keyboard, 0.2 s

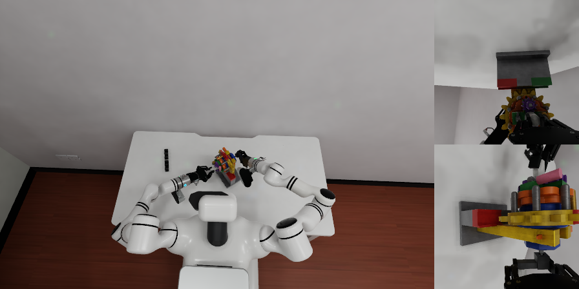R 104 1208 619, -36 72 59, -38 -69 61, 53. L -51 1205 544, 80 33 50, -53 0 85, 18. Camera 1373, -1 87 50, 100 2 0

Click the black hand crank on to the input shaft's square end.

R> a5 s3 x41 L> x18
